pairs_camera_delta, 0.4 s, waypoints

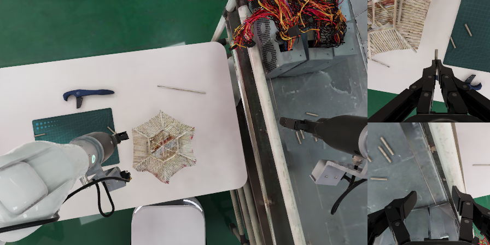R 287 -1 575, -9 -12 99, -99 -11 -10, 53. L -202 44 658, -6 -7 100, -94 33 -3, 3. Camera 865, 7 -7 -100

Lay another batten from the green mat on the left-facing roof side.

R: position x=+83 y=-19 z=+29 rotation rx=+1.9 ry=+1.9 rz=+3.4 grip=+1 | L: position x=+40 y=+29 z=+3 rotation rx=-2.3 ry=+0.1 rz=+12.0 grip=-3
